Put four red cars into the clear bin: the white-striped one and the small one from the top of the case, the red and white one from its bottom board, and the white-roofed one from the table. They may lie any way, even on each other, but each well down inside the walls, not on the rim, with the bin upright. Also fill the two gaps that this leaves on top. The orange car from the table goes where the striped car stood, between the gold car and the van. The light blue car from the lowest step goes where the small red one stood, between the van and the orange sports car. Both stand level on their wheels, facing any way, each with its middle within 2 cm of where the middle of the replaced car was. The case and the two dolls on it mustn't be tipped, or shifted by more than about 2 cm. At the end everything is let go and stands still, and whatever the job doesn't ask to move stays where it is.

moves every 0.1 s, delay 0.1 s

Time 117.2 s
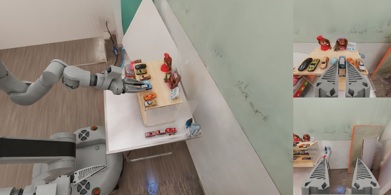C558 R461667254592537516517499402119e300615245 L495674368586548519522500402027e348663363

L501513499
L500508499
L500503499
L501500500500501499514
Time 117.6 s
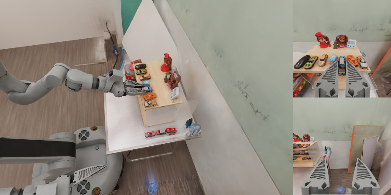C558 R461667254592537516517499402119e300615245 L495678368586548519522500402027e346663364

L501500500500501499511
L501500500500500500508
hold
hold
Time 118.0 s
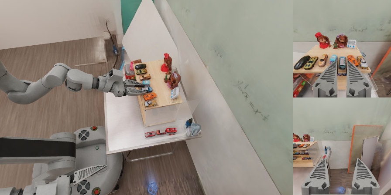C558 R461667254592537516517499402119e300615245 L495677369586547519522500402036e346663364

hold
L492482497
L485463496
L479452494501500495540
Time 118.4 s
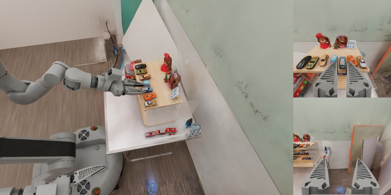C558 R461667254592537516517499402119e300615245 L492671368586548519521500402036e345663364

L475453494501500491540
L470458496502500489535
L469459496503500488517
L480477498502500493508
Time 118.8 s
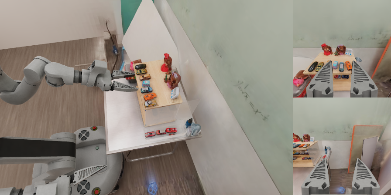C558 R461667254592537516517499402119e300615245 L482653365592535519521499402088e337662364

L492493500
L499498502
L500497502
L500497502
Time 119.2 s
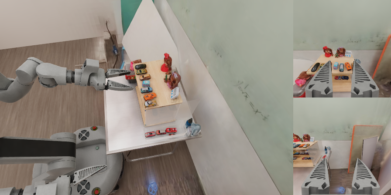C558 R461667254592537516517499402119e300615245 L480652364592534519520499402088e331660365

L500496502
L500497501
hold
hold
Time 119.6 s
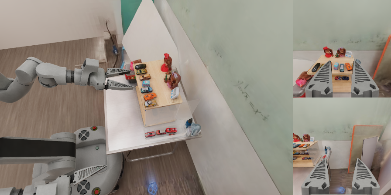C558 R461667254592537516517499402119e300615245 L480652365592533519521500402088e331660365

hold
hold
hold
hold
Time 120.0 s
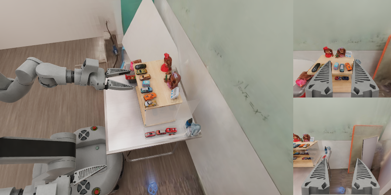C558 R461667254592537516517499402119e300615245 L480651365592533519521500402088e331660365

hold
hold
hold
hold
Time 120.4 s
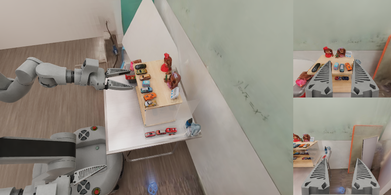C558 R461667254592537516517499402119e300615245 L480651365592533519521500402088e331660365

hold
hold
hold
hold
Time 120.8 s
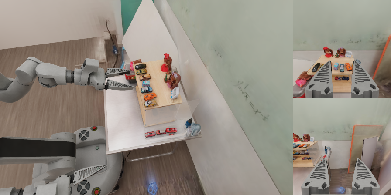C558 R461667254592537516517499402119e300615245 L480651365592533519521500402088e331660365

done
